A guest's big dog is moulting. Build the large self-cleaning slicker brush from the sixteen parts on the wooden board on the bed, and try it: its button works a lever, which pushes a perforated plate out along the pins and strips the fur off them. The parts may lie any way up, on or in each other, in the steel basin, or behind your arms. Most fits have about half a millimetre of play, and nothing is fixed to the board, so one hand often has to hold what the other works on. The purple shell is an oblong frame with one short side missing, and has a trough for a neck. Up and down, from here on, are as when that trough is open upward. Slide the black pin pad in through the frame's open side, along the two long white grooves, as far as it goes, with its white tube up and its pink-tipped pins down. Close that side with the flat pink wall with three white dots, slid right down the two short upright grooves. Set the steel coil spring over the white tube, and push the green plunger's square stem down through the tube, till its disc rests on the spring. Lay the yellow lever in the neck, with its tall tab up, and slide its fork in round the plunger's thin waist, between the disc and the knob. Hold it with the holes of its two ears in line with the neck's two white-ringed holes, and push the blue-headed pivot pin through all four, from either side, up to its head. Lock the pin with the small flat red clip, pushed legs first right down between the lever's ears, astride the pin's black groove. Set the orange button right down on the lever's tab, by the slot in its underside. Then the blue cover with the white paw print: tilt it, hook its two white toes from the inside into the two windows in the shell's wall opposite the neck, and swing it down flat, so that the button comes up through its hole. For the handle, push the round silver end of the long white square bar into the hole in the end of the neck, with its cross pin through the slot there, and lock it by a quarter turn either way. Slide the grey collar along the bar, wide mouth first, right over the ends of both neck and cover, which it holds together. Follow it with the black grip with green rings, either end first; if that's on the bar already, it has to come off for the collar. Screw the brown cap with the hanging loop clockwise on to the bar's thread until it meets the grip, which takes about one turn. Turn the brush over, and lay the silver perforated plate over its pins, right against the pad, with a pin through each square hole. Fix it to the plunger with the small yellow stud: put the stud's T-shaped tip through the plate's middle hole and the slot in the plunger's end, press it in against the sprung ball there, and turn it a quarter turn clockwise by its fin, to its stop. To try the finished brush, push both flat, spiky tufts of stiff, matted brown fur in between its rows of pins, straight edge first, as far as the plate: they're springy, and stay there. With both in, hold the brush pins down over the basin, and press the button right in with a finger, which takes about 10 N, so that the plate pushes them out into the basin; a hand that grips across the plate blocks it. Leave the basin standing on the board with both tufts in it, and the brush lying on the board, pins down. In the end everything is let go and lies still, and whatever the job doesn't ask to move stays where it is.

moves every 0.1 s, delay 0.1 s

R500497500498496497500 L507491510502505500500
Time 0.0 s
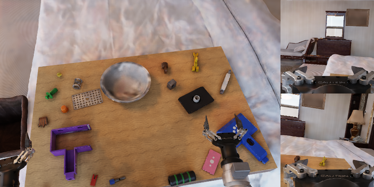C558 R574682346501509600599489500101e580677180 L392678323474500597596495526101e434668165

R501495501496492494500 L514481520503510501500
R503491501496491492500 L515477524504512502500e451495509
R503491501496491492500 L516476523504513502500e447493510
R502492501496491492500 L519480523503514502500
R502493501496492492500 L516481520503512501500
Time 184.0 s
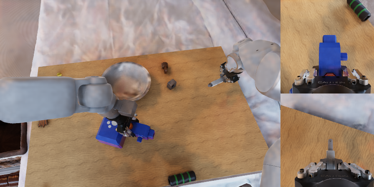C558 R596710401506595532541527413019e577582308 L500700336541591503477514404042e398587298

R486489493500514512490 L517494512497486488490
R487489493500514512490 L517495511497486489490e493511498
R489489492499515512490 L517497511497486489490e494511498
R487488492499515512490 L516498511498486488490
R487488492499515511490 L516499509497486488490
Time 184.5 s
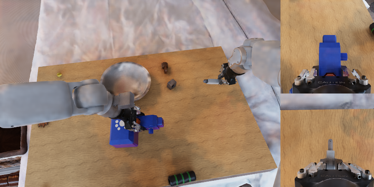C558 R589707396494595530510531405019e585578303 L509699342557581512506510401042e394596297

R487489491499514512490 L518499509497486488490
R486489492499514512490 L519500509497487488490
R488489491499515512490 L517502508497487488490
R486488492499514512490 L513501507498490490490
R487489491499514512490 L509500504498493493490
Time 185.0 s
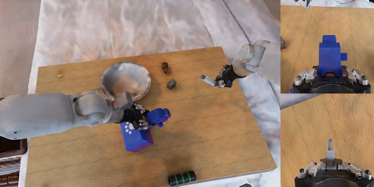C558 R582703390482593531479527406019e593574298 L517699347568569523530502405042e391606296

R488489492499513512490 L505501500499497497490e501502501
R490491494499511510490 L502500499
R492492496499509508490 L501500498
R495493500500504504490 L501500498
R497494501500504503490 L501500498
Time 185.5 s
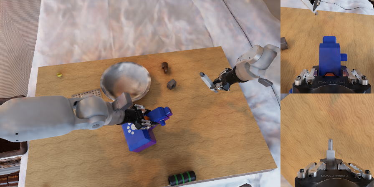C558 R578701386473591532459519411019e599573293 L518699347569568524533500406042e391607296

R495493500500505505490 L501500498
R495493498500505505490 L501500498
R496494499500506505490 L501500498
R494493499500506505490
R497495500500503503490
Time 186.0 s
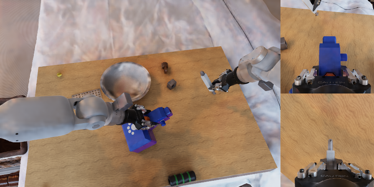C558 R575699384468589533450514415019e602573291 L518699347570568524533500406042e391607296

R499495502
R500496504
R500496504
R500496504
R500497503
R500497503
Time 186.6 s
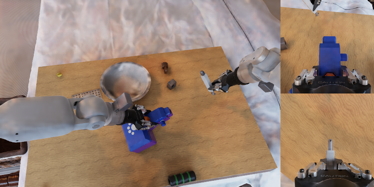C558 R575699384468589533449513415019e603573290 L518699347570568524533500405042e391607296

R499498502
R499498502
R500499501
hold
hold
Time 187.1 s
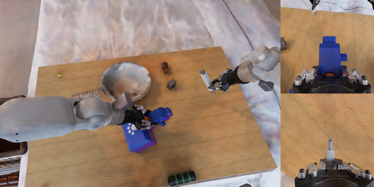C558 R575698384468588534449514415019e604573289 L518699347570568524533500405042e391607296

hold
R495497495499506506490
R489494490498512511490
R488494487497514513490
R486493486497513514490
R487493487498512514490
R487493486497512514490
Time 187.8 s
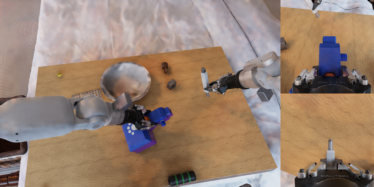C558 R569694379456581539430497429019e611574282 L518699347570568524533500405042e391607296

R487493486497512514490
R487492487497512514490
R487493486497512515490
R486493486497512515490
R486493486497511515490
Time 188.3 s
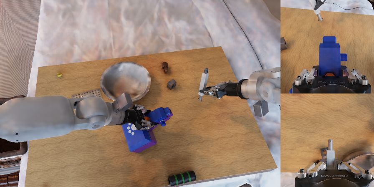C558 R562690373446570547420473447019e621578273 L518699347570568524533500405042e391607296

R485492486497510515490
R486492486497511515490
R485492486498511516490
R484491486498510516490
R485493485497509516490
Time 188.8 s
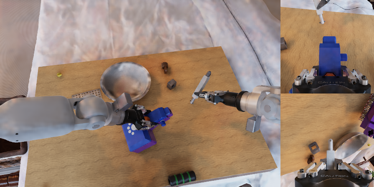C558 R555685367438556555422449464019e629585263 L518699347570568524533500405042e391607296

R485493484497509517490
R485494484497509517490
R484493484498509517490
R484493484498509517490
R485495483498507516490
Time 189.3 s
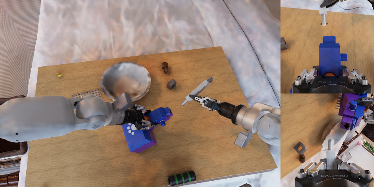C558 R548681361434538565436427478019e634593255 L518699347570568524533500405042e391607296

R487496486498505513490
R489497489498504510490
R493499493499502506490
R494502494499501503490
R494502496500501503490
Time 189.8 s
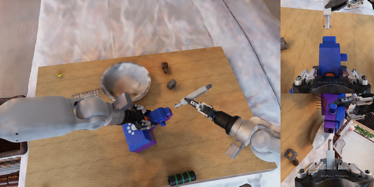C558 R543679357433529569446417483019e635597252 L518699347570568524533500405042e391607296

R492502495500501503490
R492504494499501503490
R494503495
R495503496
R495503497
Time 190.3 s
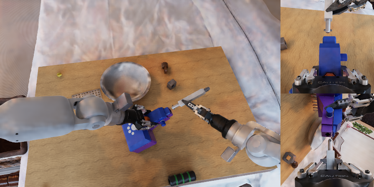C558 R541680356434526570449415483019e635598254 L518699347570568524533500405042e391607296

R495503497
R497502498
R498500499
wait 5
R501503500499499501490
R503506500498499502490
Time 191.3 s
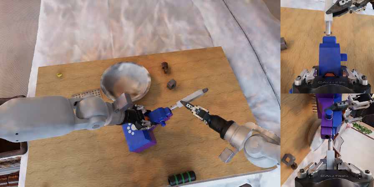C558 R539680355433526569450415484019e635598255 L518699347570568524533500405042e391607296

R505507501498499503490
R505507501497499503490
R504506501
R502502501
hold
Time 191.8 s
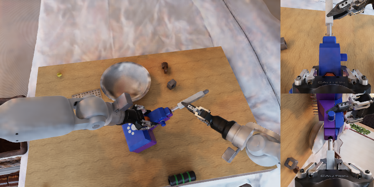C558 R541683355431526568454413486019e634599257 L518699347570568524533500405042e391607296

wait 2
R501500500501499500490
hold
R501501500
R498501499
R495503498
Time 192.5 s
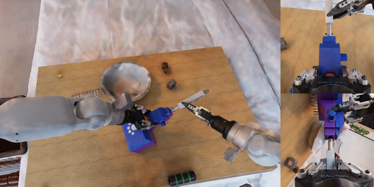C558 R541683355430525567454413485019e634599257 L518699347570568524533500405042e391607296

R494503498
R494503498
R494503498
R495503497
R493504496
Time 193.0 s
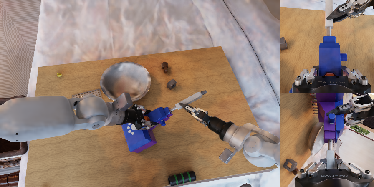C558 R538684354431525567454413485019e633599259 L518700347569568524533500405042e391607296

R493504497
R494503498
R495503498
R495503498
R495503498
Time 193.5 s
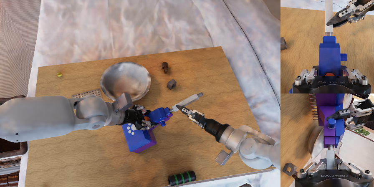C558 R535686353430525567454413485019e632599262 L518700347570568524533500405042e391607296

R494503498
R494504498
R494503498
R497502498
hold
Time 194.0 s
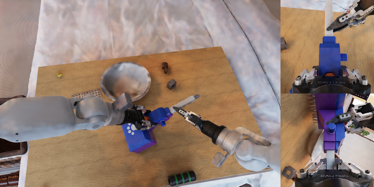C558 R533687353431525567454413485019e632600264 L518700347569568524533500405042e391607296

hold
hold
R500501500493504498490
R501501500487508495490
R500499499485508494490
R500499499484508494490
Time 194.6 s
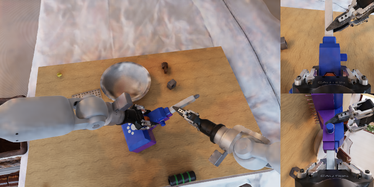C558 R533688353438539568448414503019e632596262 L518700347569568524533500406042e391607296

R500499499484509494490
R500499499485509494490
R500498500485508494490
R500498500485508494490
R500498501486508494490
